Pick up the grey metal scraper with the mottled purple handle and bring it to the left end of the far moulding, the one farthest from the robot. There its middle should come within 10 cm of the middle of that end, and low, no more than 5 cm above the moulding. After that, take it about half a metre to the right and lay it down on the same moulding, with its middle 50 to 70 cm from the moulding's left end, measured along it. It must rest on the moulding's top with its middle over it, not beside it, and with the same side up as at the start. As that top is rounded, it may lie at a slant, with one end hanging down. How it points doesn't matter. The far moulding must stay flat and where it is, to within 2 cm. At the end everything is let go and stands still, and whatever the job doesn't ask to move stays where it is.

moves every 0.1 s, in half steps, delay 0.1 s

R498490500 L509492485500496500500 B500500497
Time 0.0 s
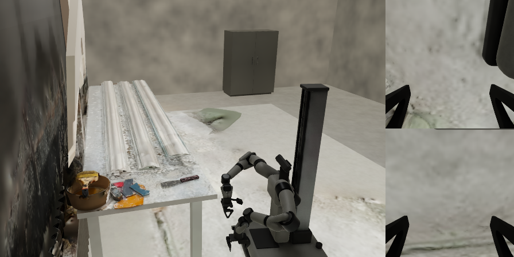C520 R560839758500600502508502400089e611760821 L568841667501600500600499508089e625753616

R492482503500500504500 L521488470500492500500
R488470503500500506500 L539476441500484500500
R490466503500500506500 L549468420498478502500
R486460501499500508500 L560460398498472502500e607406517
R484460501499500508500 L563454391498470502500e620406532
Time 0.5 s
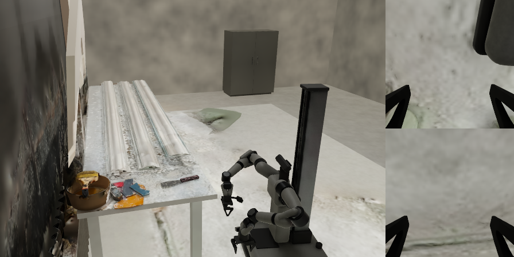C520 R560834759498600502508502400089e612757821 L576837657503600501598497519089e637744616

R484460501497500508500 L556442380496468504500
R484460501497500508500e508460495 L550440380494468506500
R486460501499498508500e508460495 L567450385498466500500
R484458503499500510500 L571452387500466500500
R482460505499500510500 L569454393498468500500
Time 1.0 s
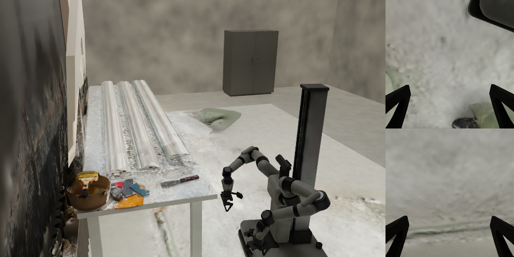C520 R558825759493600500508501400089e614749820 L590824630501600500590499543089e664727626

R483462507499500508500 L566458401498470500500
R486462499500498506500 L554466420500476500500
R488466499500500506500 L546470431500480500500e544506526
R490472501 L530478454500486500500e531510514
R492476501500500506500 L519484467500492502500
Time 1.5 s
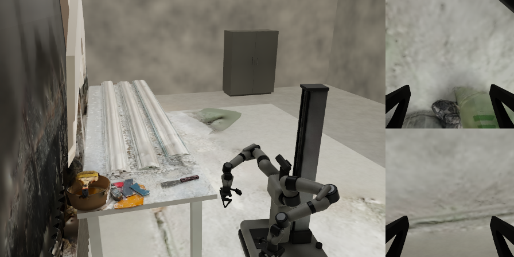C520 R555818759488599499506500400089e616745820 L604815609501600500579499561089e678724635

R494486502e504482494 L511494485
R496492502e502486494 L509500491
R494496504 L504502498
R492498501
R492500501
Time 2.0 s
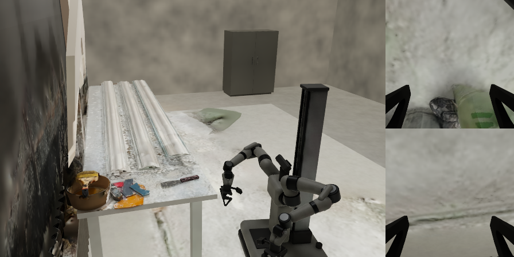C520 R555815759487599499507500400089e617742820 L606814606501600501578499563089e681724636

R492500501
R496500502
hold
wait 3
R500484502e498486500 L500486500e500486500
R500470500e498472500 L500472500e500472500
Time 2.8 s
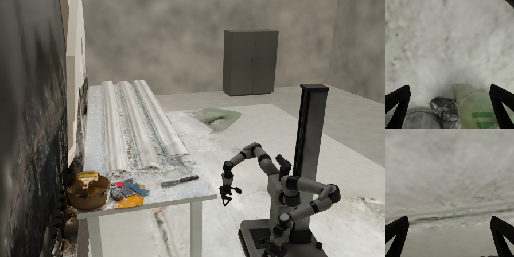C520 R554815759486599499507500400089e617741819 L606813605501600500578499563089e681724636

R498460500e496462500 L502466502e500462496
R502462496e492460503 L507474511e499460490
R504460496e492454505 L505466508e499452488
R502458496e489452507 L500460504e501452484
R504472496e489464509 L502476506e501464482
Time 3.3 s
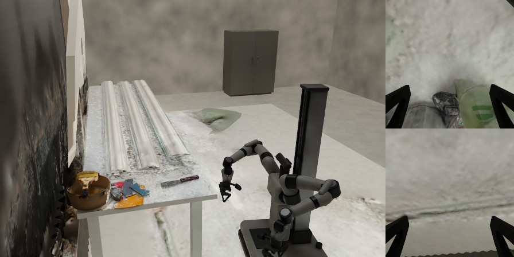C520 R553807760485599500506501400089e618735819 L606806605501600500577499563089e681718638

R506472496e491464507 L494464500e499462484
R508468495e491462507 L494462498e499460486
R502460498e491454507 L502464504e499454484
R504472498e489464509 L503478508e499464482
R508472495e491462507 L494464500e501462484
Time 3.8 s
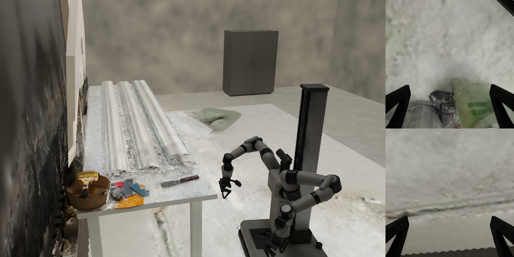C520 R553800760485599499506500400089e618729819 L607800606502600501577498564089e681711638

R508468497e491460507 L494462498e499460484
R506460496e494452506 L496456500e499454486
R502456498e493452508 L500460502e499452484
R504472500e491464507 L504476506e499464484
R508474497e491464507 L494464500e499462486
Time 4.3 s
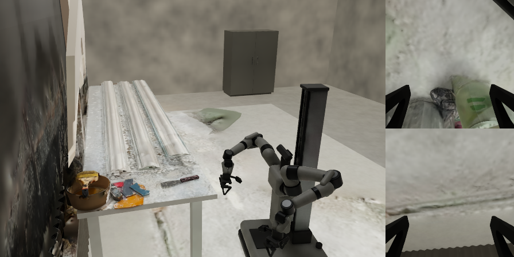C520 R553793760485599499507500400089e618721819 L607793606502600501577498563089e681704638

R508468499e494460506 L492462497e499462486
R506460496e494454506 L494456500e499454488
R502456498e494452506 L498460500e499454486
R504458498e492450505 L504462506e501450486
R506458498e494450506 L494450500e501450488
